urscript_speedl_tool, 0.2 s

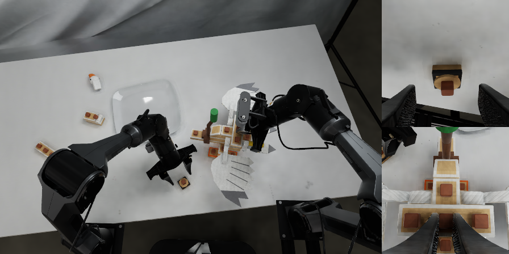R 106 665 281, -49 87 9, 18 0 98, 13. L -79 796 178, 26 87 -42, 85 0 53, 57. Camera 840, -5 92 40, 100 6 0

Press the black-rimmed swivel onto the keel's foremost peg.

speedl(in_tool([0.002, -0.001, 0.001, 0.00, 0.00, 0.00]), a=5) # right
rq_move(255) # right
speedl(in_tool([0.001, 0.002, 0.035, 0.00, 0.00, 0.00]), a=5) # left
rq_move(113) # left
